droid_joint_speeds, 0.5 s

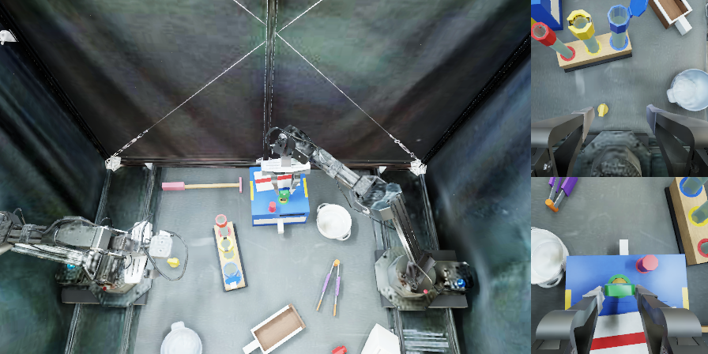R joints -40 38 -40 19 106 50, 247 -60 173, -40 -1 -92, -6 100 1, 34. L joints -6 -48 35 3 78 -7, -7 283 268, 0 -41 -91, -100 0 0, 58. Camera -223 13 1228, 44 -1 -90, 1 -100 2

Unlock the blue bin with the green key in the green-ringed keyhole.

[0.00, 0.01, 0.06, -0.01, -0.07, -0.02, 1.00, 0.00, 0.00, 0.00, 0.00, 0.00, 0.00, 0.04]
